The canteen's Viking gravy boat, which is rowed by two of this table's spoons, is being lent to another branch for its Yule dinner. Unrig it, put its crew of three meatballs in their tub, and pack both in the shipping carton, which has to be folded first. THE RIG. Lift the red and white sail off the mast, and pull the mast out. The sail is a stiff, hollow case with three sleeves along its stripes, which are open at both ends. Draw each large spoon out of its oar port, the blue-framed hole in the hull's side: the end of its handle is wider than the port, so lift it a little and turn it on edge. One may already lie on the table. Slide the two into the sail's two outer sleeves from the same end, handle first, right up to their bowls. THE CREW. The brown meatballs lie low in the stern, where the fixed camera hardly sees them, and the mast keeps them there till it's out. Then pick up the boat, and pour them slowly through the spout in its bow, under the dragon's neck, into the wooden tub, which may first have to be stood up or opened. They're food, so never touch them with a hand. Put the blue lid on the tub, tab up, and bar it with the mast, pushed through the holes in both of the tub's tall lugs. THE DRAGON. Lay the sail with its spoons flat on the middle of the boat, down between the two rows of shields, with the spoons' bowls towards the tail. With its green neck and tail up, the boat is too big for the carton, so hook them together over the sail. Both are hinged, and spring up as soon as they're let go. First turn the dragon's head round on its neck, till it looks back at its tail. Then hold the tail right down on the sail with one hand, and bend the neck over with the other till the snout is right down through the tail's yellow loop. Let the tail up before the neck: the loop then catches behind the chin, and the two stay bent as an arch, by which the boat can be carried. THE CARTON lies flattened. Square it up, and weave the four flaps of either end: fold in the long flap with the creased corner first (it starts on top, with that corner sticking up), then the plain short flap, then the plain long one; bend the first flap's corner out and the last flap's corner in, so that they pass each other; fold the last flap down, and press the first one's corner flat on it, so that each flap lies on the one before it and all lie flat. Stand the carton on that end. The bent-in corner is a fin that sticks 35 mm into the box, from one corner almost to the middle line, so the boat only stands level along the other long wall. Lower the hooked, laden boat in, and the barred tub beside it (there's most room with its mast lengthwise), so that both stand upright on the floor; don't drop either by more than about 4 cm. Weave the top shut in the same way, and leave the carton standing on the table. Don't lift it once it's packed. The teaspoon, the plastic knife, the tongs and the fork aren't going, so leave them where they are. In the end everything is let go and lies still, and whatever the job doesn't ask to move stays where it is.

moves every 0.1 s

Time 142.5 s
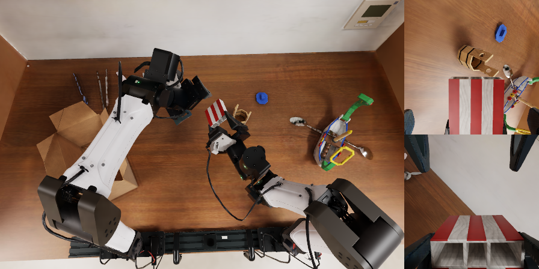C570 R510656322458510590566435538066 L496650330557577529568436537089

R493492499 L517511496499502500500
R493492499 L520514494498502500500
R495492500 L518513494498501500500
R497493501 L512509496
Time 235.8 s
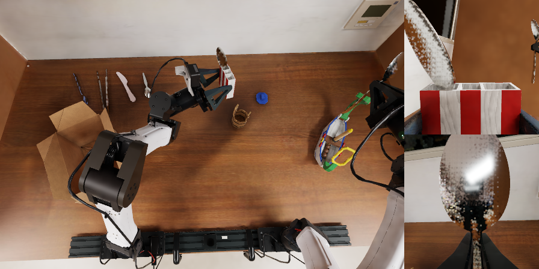C570 R594606320478518596597511520008 L516628340590471532528481406066

R450477511504477501494
R456479510503479501494
R455481510503478502494
R453480511503476502494
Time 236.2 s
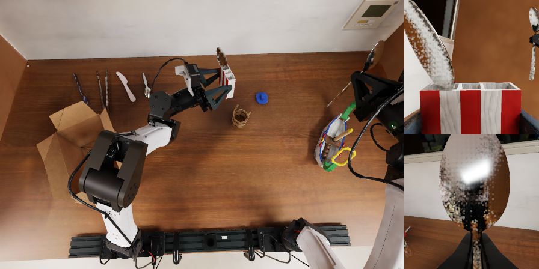C570 R581603324460517590591513539008 L516628340590471532528481406066

R458481509503479502494
R458481508503478502494
R454480508503476503494
R460481506503479502494
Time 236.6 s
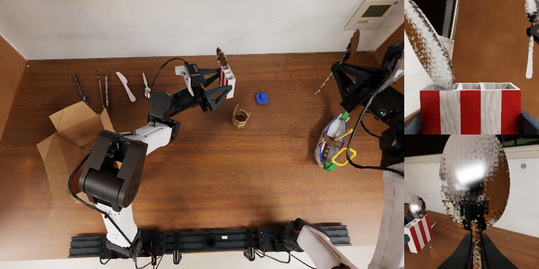C570 R569601328442515580582515556008 L516628340590471532528481406066

R459481506502478502494
R456479507503477502494
R461481505503479502494
R460484505502478502494
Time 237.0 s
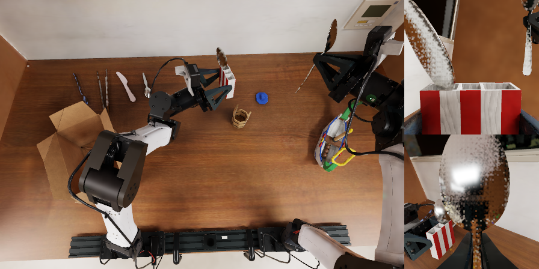C570 R559598332429514569570517570008 L516628340590471532528481406066

R457481506503476503494
R462483504503479502494
R461484503502478503494
R457481504503477503494
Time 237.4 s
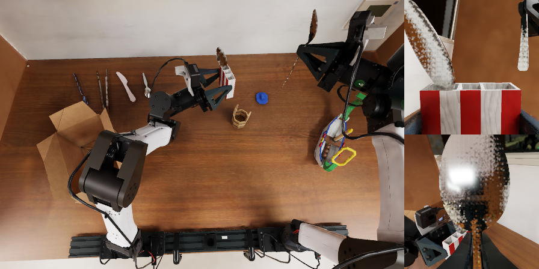C570 R548595335417512554555518581008 L516628340590471532528481406066

R462483502502479502494
R461486502501478503494
R459484503502476503494
R463485502503479502494
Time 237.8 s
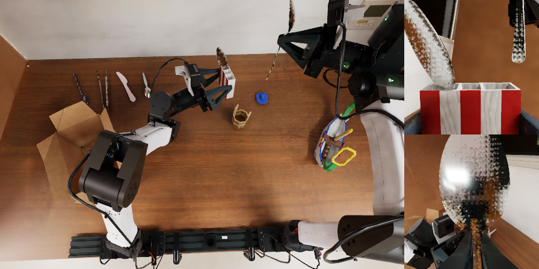C570 R536593339408510537538520590008 L516628340590471532528481406066

R461489501502479503494
R459489501503479503494
R458489501503479503494
R462495500502485502494
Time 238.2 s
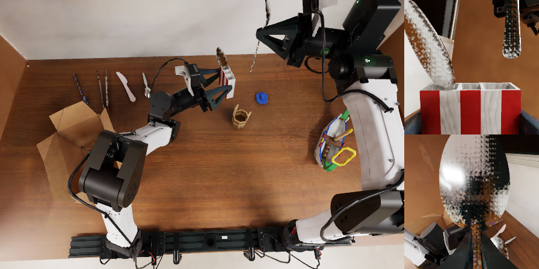C570 R525592341403508521522520595008 L516628340590471532528481406066

R469498499502490501494
R473499498502493501494
R477500500502495501494
R480502502501497501494
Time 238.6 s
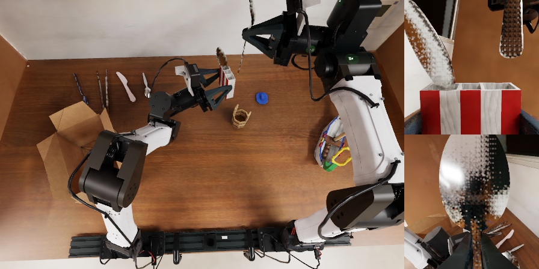C570 R518591340401506515516517597008 L516628340590471532528481406066

R483506503
R484510504497498500494
R485511504496498500494
R485511504497498500494
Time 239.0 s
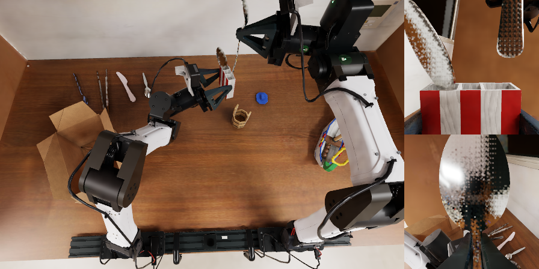C570 R515591341401506515516517597008 L516628340590471532528481406066

R485510504498498500494
R487510504
R489509504
R491509503
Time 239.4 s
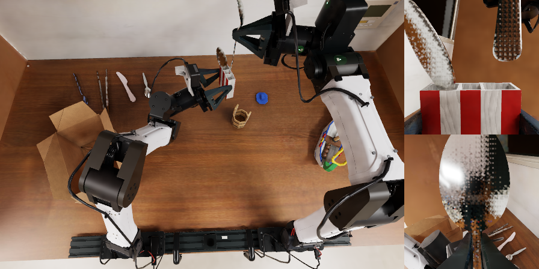C570 R513592341401506515516517597008 L516628340590471532528481406066

R492508503
R492507502498498500494
R492507502498498500494
R492507502498498500494
R492507501498497500494
R492507501498497500494
R493506501
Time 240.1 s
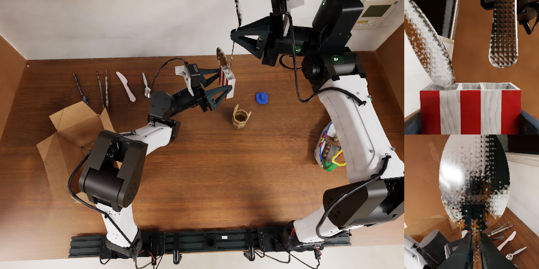C570 R513593342401506515516518597008 L516628340590471532528481406066

R495503500
R495502500
R495502500
R495503500
R495502500
R495503500
R495503500
R495502500
R495502500
R495502500
R498504500
R500505501
R501505501
R504506501
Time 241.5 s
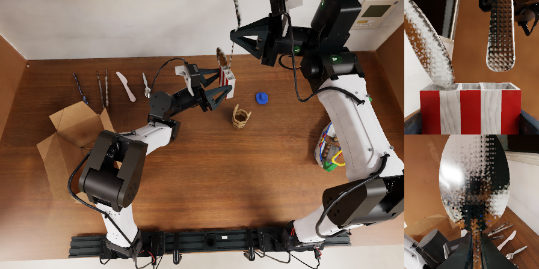C570 R513594342401507515516518597008 L516628340590471532528481406066

R506507501
R506507500
R504506500
R504504500
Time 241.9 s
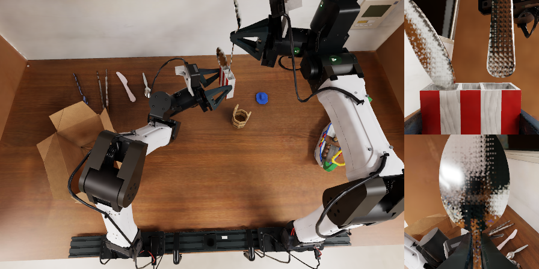C570 R513595342401507514516520597008 L516628340590471532528481406066

R504503500
R504503500
R504503500
R504503500
R503503500
R503503500
R501502500
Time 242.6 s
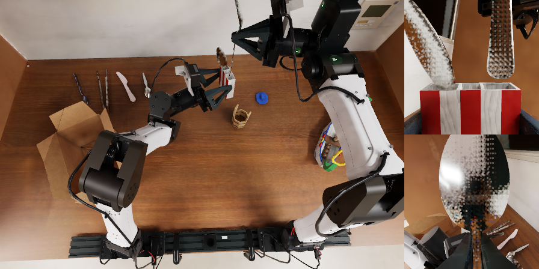C570 R513595342401507514515520597008 L516628340590471532528481406066

hold
hold
hold
hold
R502501500501500500508
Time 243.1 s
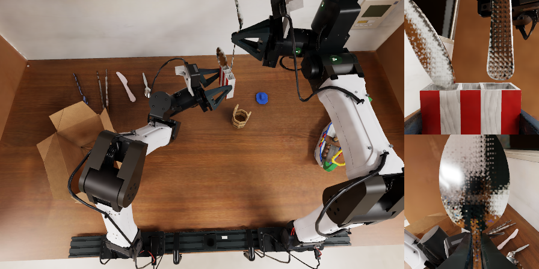C570 R514596342401507513514519597008 L516628340590471532528481406066

R504501500
R505500500
R505499500
R504500499
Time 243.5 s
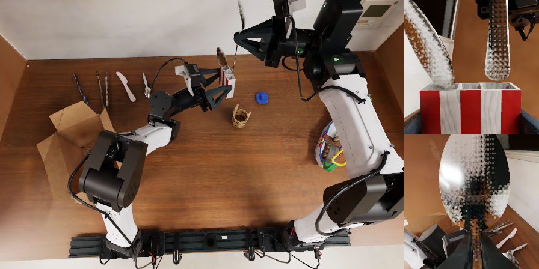C570 R515596343401506514515519597008 L516628340590471532528481406066

R503501498
R502503497
R501504496
R500503496
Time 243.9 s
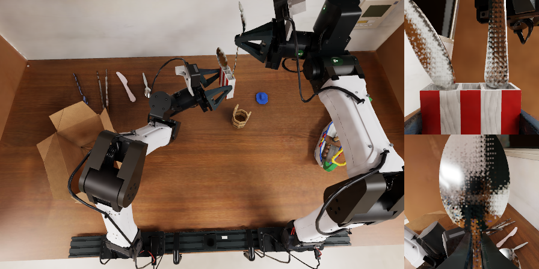C570 R516598342401506513514520597008 L516629340590471532527481406066

R500504496
R500501496
R500500496
R500499495
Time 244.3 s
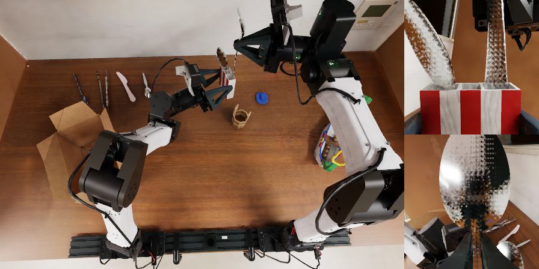C570 R515601342401506511512521597008 L516629340590471532527480406066

R500498495
R500495496
R500491496503502500500
R500490495503502500500
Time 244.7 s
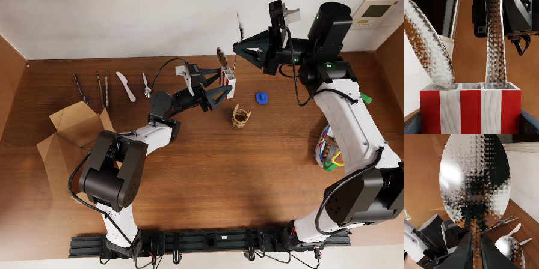C570 R515603342401506511512521597008 L516629340590471532528480406066

R500490495503502500500
R500490496503502500500
R500489496503502500500
R500489496503503500500
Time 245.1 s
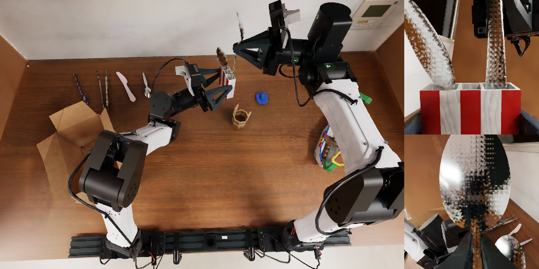C570 R515603342401506510511521597008 L516629340590471533528480406066

R500489496502503500500
R500490496502503500500
R500489496502503500500
R500489496502503500500
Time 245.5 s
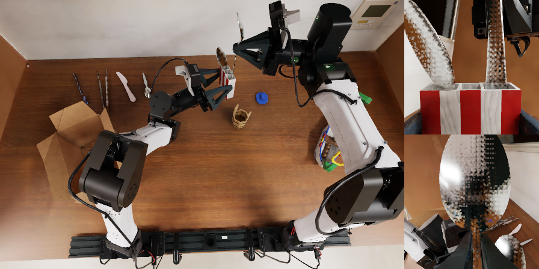C570 R515603342401506510511521597008 L516628340590471533528480406066

R500489496503503500500
R500489496503503500500
R498494495502503499500
R496499494
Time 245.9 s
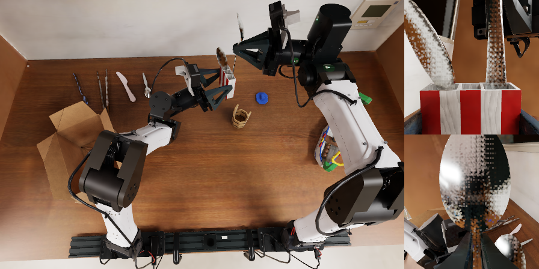C570 R515604342401506510511522597008 L516628340590471532527481406066

R495503494501502499500
R495504494502503499500
R494503494503503499500
R494504493503503499500
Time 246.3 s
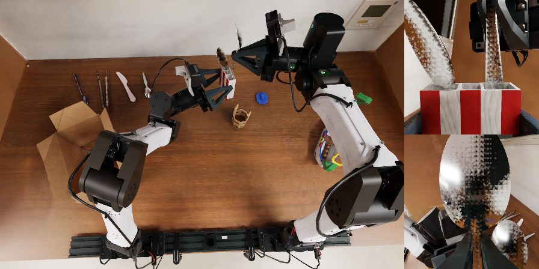C570 R515609341401507510512524596008 L516628340590471532527481406066

R493504493504502499500
R493503493504502500500
R493503492505502500500
R494505493503502499500
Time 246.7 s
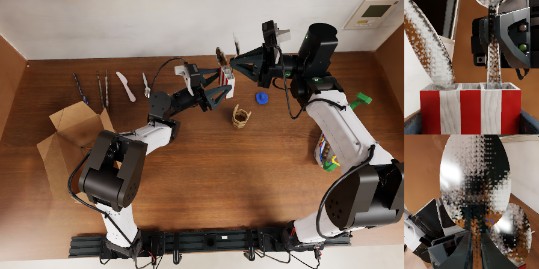C570 R515615340401506511512523597008 L516628340590471533528481406066

R495506494502503499500
R494502494503502500500
R494500493504502500500
R495495494503502500500
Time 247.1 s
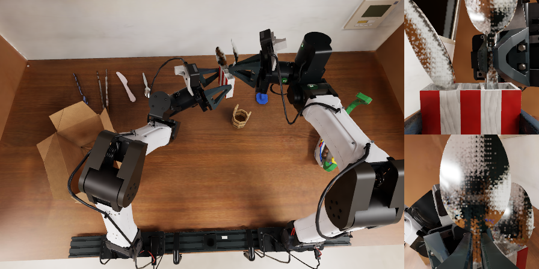C570 R514619339401507511512523597008 L515628341590471533528481406066

R495495495502502499500
R495494495503502499500
R495496495503502500500
R495499494503502500500
